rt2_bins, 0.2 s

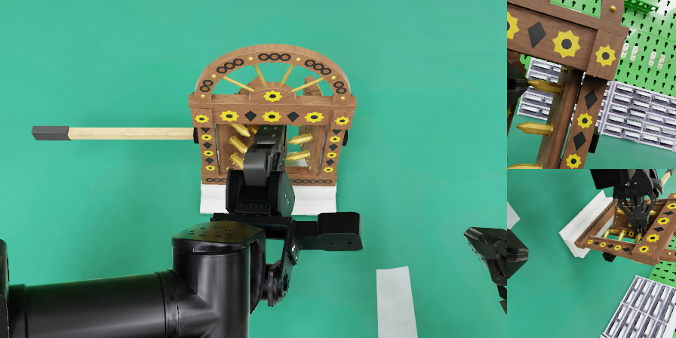R 422 -204 183, 69 45 -57, 65 -73 21, 0. L 587 31 178, 98 -18 0, -4 -25 -97, 0. Camera 140 55 832, 50 0 -86, 1 -100 0

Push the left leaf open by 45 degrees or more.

0 128 128 128 128 128 128 255 132 129 128 128 128 128 255
